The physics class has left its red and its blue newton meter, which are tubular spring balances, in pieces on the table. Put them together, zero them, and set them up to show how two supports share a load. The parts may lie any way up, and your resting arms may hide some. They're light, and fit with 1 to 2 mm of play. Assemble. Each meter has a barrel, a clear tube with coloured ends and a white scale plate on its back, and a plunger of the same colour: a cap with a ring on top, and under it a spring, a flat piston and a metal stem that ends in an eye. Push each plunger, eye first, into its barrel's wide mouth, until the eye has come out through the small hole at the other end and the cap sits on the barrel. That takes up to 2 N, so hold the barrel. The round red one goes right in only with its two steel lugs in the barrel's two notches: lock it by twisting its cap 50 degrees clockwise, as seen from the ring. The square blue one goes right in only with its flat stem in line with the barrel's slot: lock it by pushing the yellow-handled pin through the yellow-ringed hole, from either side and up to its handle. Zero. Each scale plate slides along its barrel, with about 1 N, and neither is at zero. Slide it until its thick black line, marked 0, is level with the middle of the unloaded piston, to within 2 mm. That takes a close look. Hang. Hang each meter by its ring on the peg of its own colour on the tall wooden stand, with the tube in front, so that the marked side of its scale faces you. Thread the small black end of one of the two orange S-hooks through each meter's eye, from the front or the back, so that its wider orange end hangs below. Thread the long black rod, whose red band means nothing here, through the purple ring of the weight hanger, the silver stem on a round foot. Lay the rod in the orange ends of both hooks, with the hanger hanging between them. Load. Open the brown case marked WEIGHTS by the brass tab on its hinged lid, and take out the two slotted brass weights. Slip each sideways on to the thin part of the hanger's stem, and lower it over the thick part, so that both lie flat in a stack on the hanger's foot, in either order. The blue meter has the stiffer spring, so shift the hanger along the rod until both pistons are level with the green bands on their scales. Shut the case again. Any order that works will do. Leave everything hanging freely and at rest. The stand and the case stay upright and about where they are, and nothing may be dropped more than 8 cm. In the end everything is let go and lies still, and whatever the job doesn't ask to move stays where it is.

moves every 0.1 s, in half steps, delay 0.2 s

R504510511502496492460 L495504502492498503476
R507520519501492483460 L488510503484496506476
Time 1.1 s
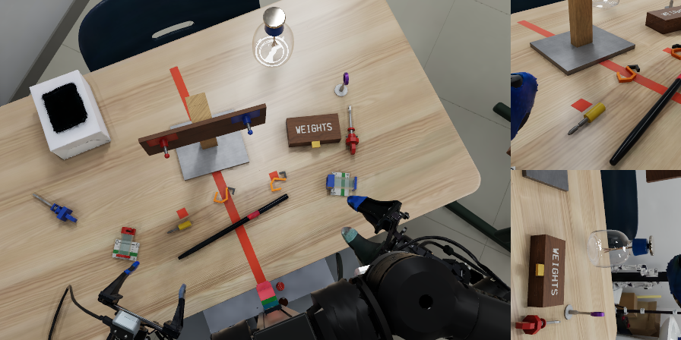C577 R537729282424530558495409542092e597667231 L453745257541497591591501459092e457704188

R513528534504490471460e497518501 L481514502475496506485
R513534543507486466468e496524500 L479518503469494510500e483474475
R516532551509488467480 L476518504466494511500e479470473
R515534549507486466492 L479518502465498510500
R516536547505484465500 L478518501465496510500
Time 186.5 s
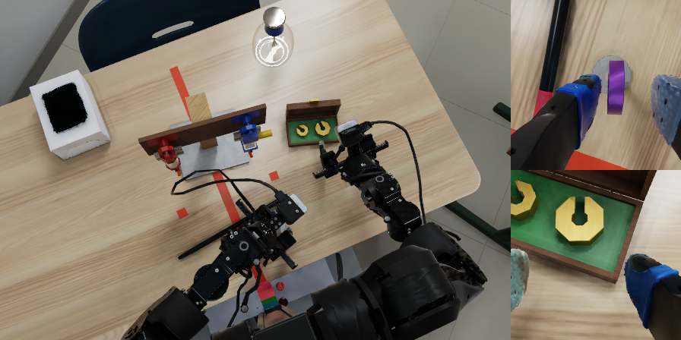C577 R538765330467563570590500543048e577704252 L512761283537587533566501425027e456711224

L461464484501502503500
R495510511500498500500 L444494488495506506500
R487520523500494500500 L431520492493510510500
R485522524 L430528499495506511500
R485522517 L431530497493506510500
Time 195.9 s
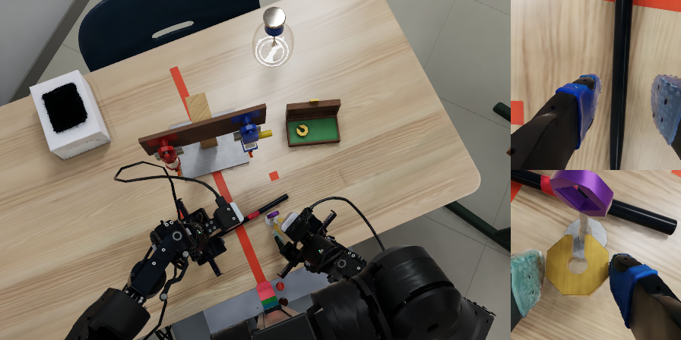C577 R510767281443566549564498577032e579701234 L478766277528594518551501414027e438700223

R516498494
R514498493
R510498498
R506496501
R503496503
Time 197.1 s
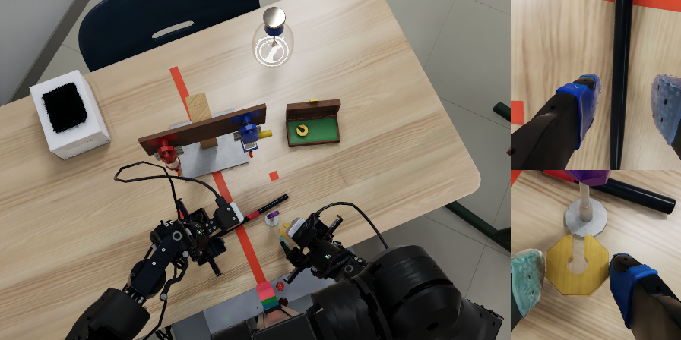C577 R513767279443566549564499577032e581699233 L478766277528594518551501414027e438700223

hold
R495500502
R491500505499500497490
R490500507
R487498509
R487498509501500498490
R488500508
R486498507
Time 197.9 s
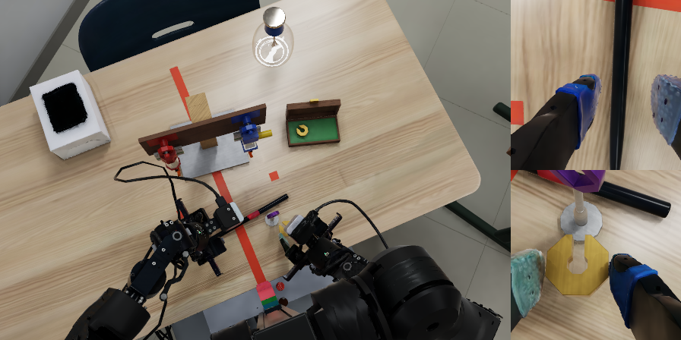C577 R513767280444567549565498576032e580700234 L478766277528594518551501414027e438700223

R486498507499498497490
R486498507
R485496509
R486498507
R487500505
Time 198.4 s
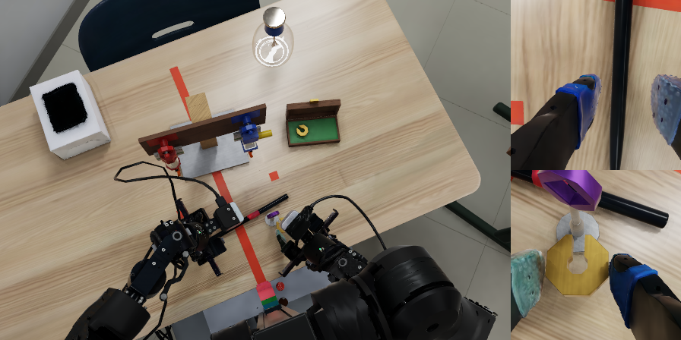C577 R511767283446568549565497576032e579701235 L478766277528594518551501414027e438700223

R489502506499498497490
R489504504
R487502505
R487502505
R486502507
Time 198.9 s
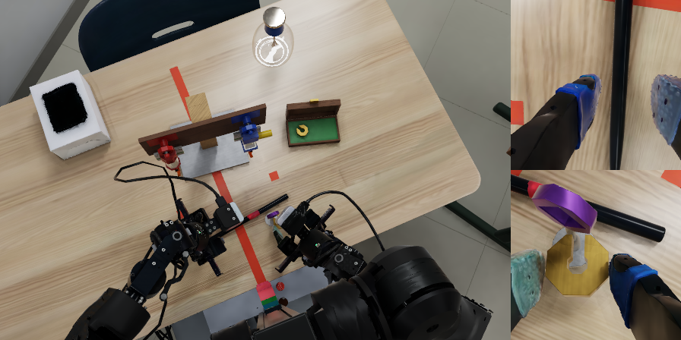C577 R509767284446569549565496576032e578702236 L478766277528594518551501414027e438700223

R483502508
R487500505
R487502505
R486502507
R486502507
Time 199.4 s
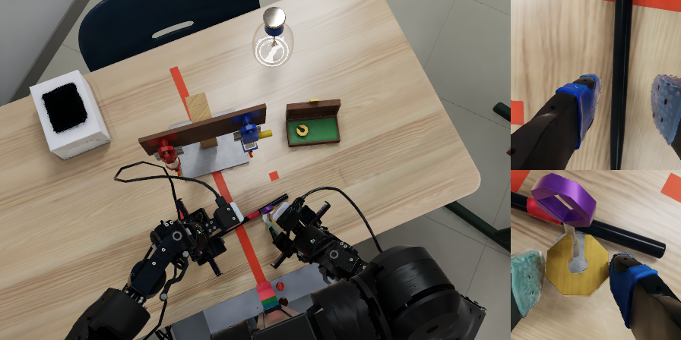C577 R507767286447569549565496576032e576704237 L478766277528594518551501414027e438700223

R490502502
R495502497
R495502496
R495502497
R495502497
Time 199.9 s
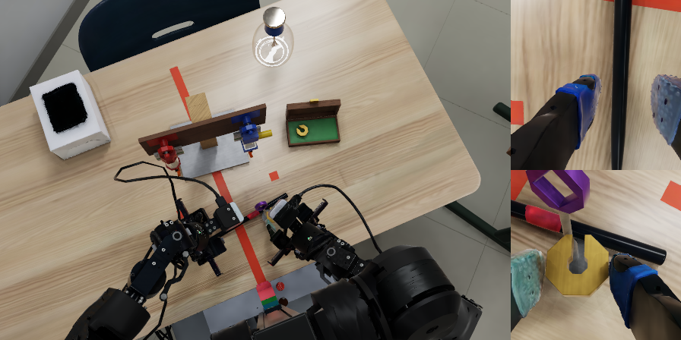C577 R506767287447569549565496576032e575704237 L478766277528594518551501414027e438700223

R496500498
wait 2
R497502503
R496500505
R492500507
R492500507
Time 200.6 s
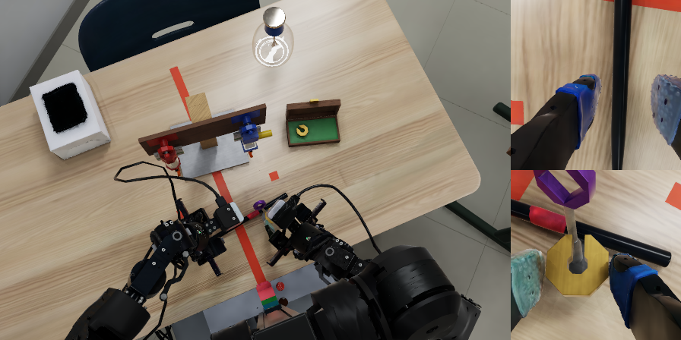C577 R505767287447569549565496576032e575705238 L478766277528594518551501414027e438700223

R492500507499500502490
R492500507
R496500505
hold
hold
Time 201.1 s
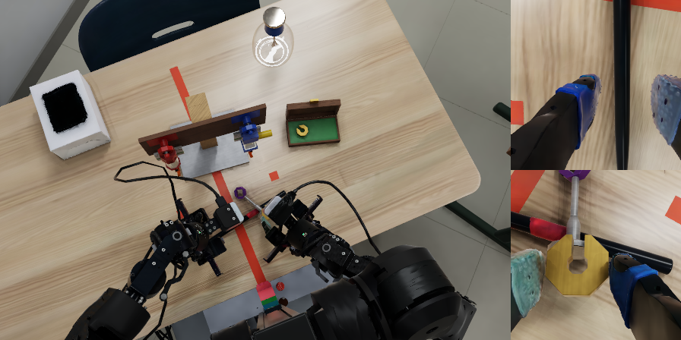C577 R503767289446569549564496577032e573706239 L478766277528594518551501414027e438700223

hold
R499502497
R498504495
R496504494
R495504491
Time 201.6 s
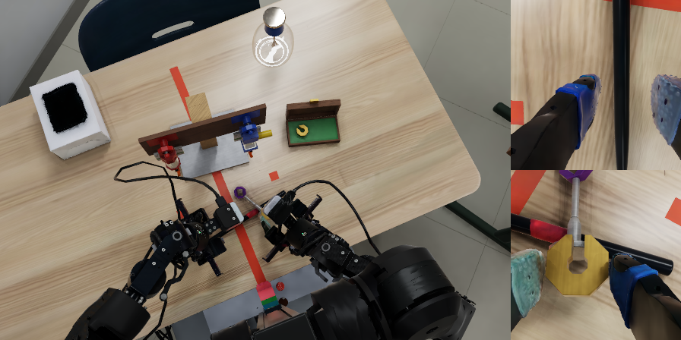C577 R503767289446569548564497576032e573706239 L478766277528594518551501414027e438700223

R495504491
R497506492501502498490
R498510495
R498512495
R503516495
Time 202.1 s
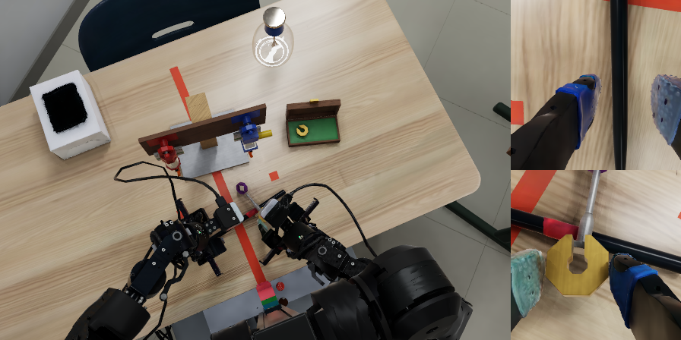C577 R501768287446568549565497576032e572707238 L478766277528594518551501414027e438700223

R507520494
R508526493
R510532492494500495490
R514532489493500492490
R517536486493500492490
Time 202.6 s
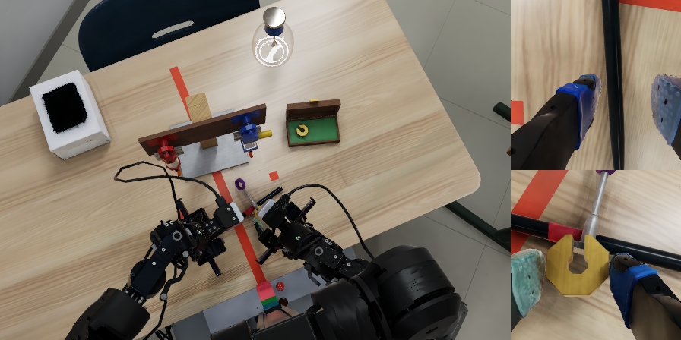C577 R499768289444565551565497576032e570707238 L478766277528594518551501414027e438700223

R520542485492500490490
R522544481490500489490
R525542479489500486490
R527542475487500485490
R527542475487500485490
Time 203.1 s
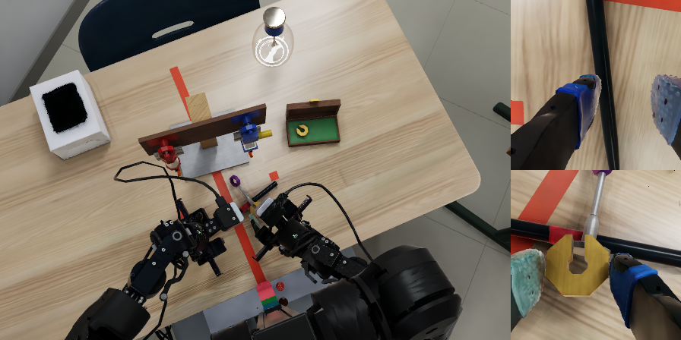C577 R497768290442561553565497576032e569708239 L478766277528594518551501414027e438700223

R527542475487500485490
R527540475487500485490
R530540474485500484490
R528540473485500484490
R527540475487500485490
R527540475487500485490
R530540474487500485490
R529540476487500485490
R529540476487500485490
R528540473487500485490
R500500500500500500490
hold
R503504497
R504506495
R506502496
R508498497
R507498499
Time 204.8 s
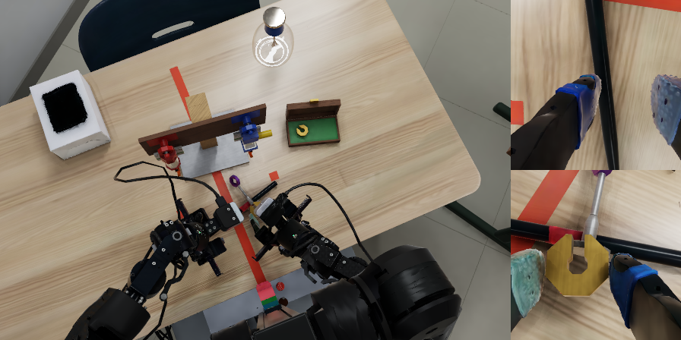C577 R497768290442561553565497576032e569708239 L478766277528594518551501414027e438700223

R505498498
R503500497
R503500497
R505500498
R505500498
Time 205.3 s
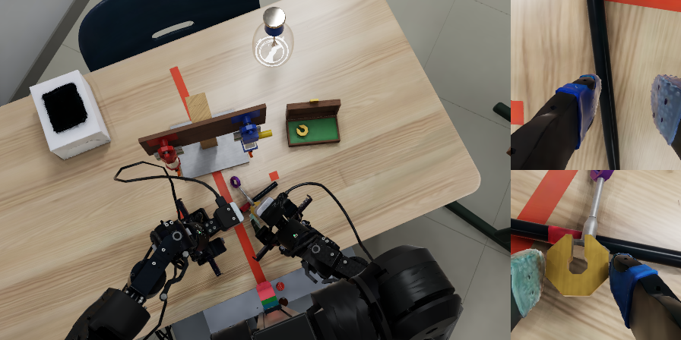C577 R498768290442562553565497576032e569708239 L478766277528594518551501414027e438700223

hold
hold
hold
hold
hold
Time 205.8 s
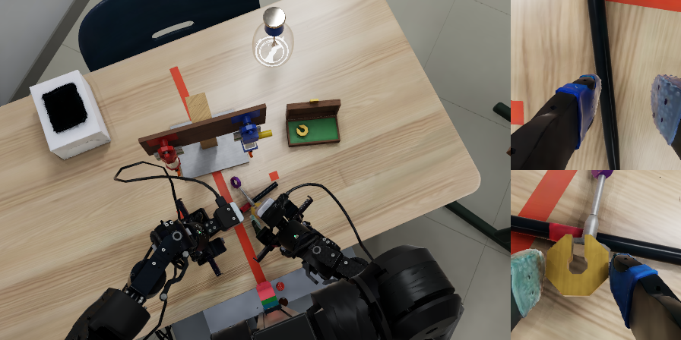C577 R498768290442562552565497576032e569708238 L478766277528594518551501414027e438700223

hold
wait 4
R512490497
R523480493499498497490
R547486504497492497490
R561496517499484497490
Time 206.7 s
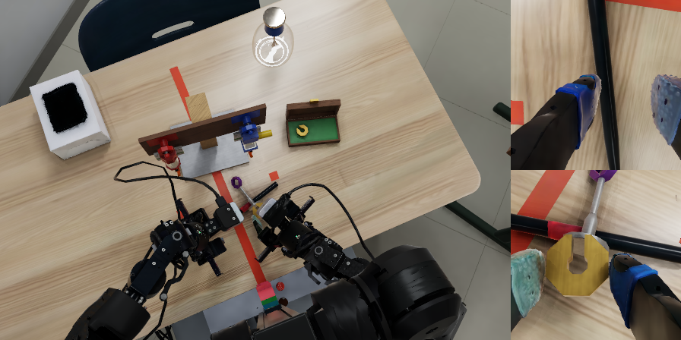C577 R500767289442563552565497576032e571707238 L478766277528594518551501414027e438700223

R550502521502490496490
R550504521500490496490
R556508517495486496490
R571512524499484493490
R569510527499486493490
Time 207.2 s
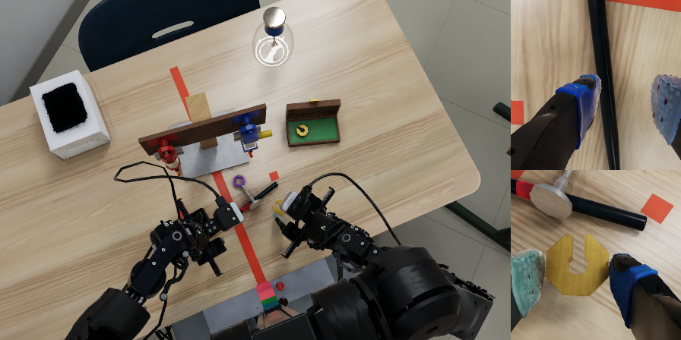C577 R511766291438565543556499583032e580702242 L478766277528594518551501414027e438700223

R558508522498486495490
R553506524500488496490
R529502518
R519508515501496498490
R515514511
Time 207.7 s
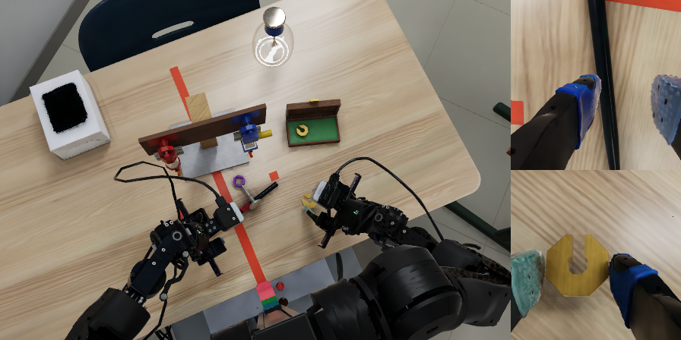C577 R526769295437570534546498589032e586696248 L478766277528594518551501414027e438700223

R517518510500496500490
R509514504
R501512503
R496514500
R496516500
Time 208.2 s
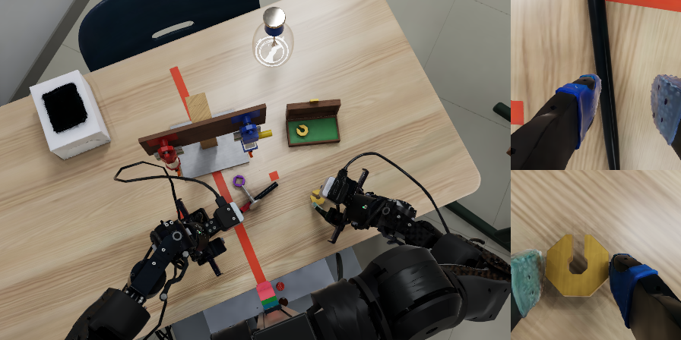C577 R530771298437570533544498590032e586696250 L478766277528594518551501414027e438700223

R494514499
R495512502
R494512499
R494508499
R496504500
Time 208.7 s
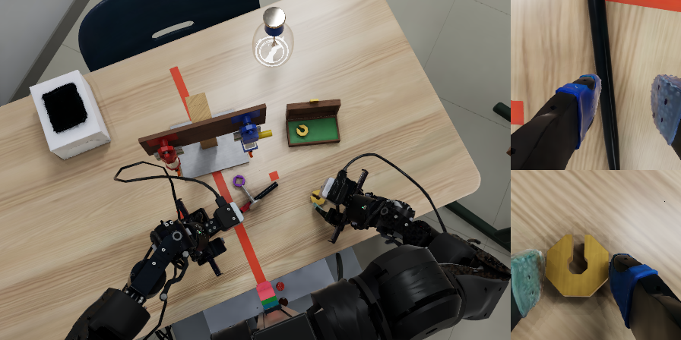C577 R530775298437570533544497590032e584698251 L478766277528594518551501414027e438700223

R495500502
R496500500
R494502499
R496502500
hold
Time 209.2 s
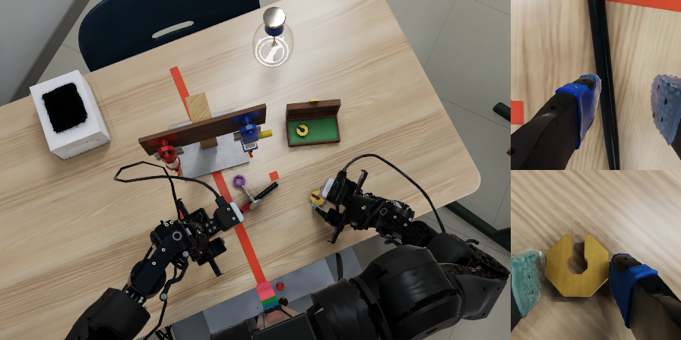C577 R530775298437570533544497590032e584698251 L478766277528594518551501414027e438700223

hold
hold
R499500497501500498516 L504500506502498492494
R498500499500500500516 L509500513504496482494
R512488492500500500512 L513500519505494474495
